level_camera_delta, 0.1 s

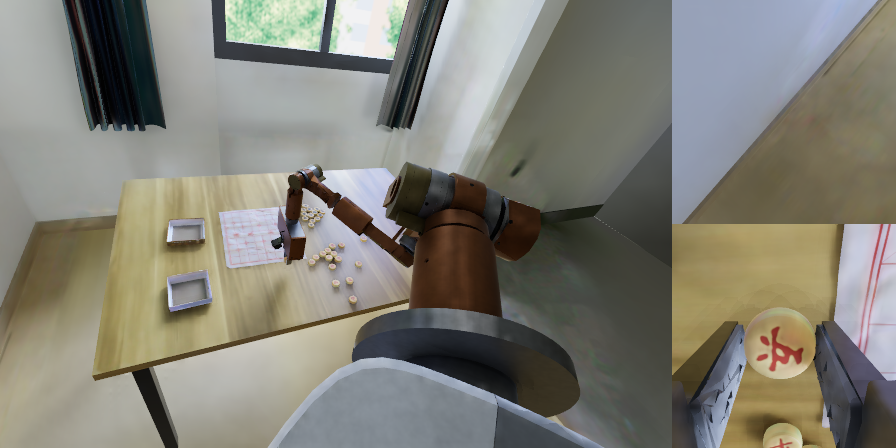R -27 732 731, 0 100 -1, -34 1 94, 23. L -660 850 -233, -58 76 29, 46 1 89, 84. Base. Head -62 45. Camera 778, 11 61 78, 98 -17 0

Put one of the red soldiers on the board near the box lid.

R447497520500500500489 L500500500500500500499 B500500500 E501500
